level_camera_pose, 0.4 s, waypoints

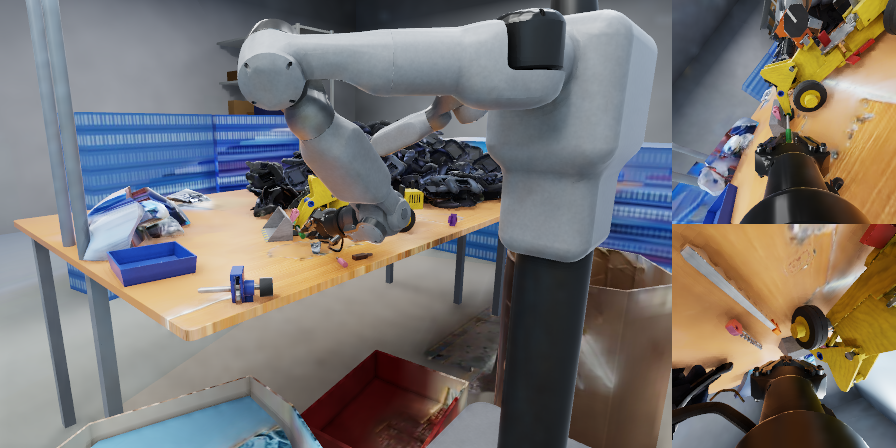R -131 238 1229, -70 47 -54, 42 -34 -84, 0. L -82 268 1042, -58 33 74, 64 75 17, 13. Camera 295, 0 23 97, 100 0 0
R467560557430547446542466416000 L479567511442533574564575517013

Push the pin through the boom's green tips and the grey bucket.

R465561555430548447541466416000 L480567511442533574564575517000
